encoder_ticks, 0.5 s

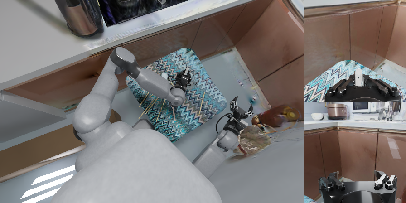R joints -56 82 29 97 5 -27 -7, 657 -198 274, 95 14 -27, 15 -99 0, 88. L joints 1 -58 70 -93 -92 -22 -78, 610 185 185, 81 32 -49, 37 -93 1, 16. Camera 100 9 1148, 19 19 -96, 71 -71 0
1407,2985,2380,3151,2105,1745,1963,88,2061,1390,2844,995,999,1802,1162,16

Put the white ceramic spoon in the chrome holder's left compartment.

1407,2985,2380,3151,2105,1745,1963,88,2088,1371,2854,1040,1008,1782,1188,0
